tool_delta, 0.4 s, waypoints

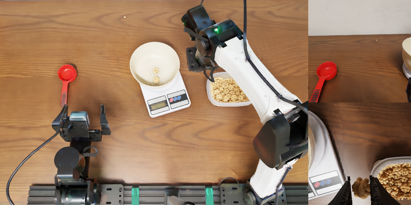R 145 722 362, 8 97 24, 99 -11 10, 21. L -205 713 212, -2 14 99, 100 3 2, 97. Camera 883, -1 95 31, 100 1 0

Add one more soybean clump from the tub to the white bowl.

R561369524525501515498 L500500500
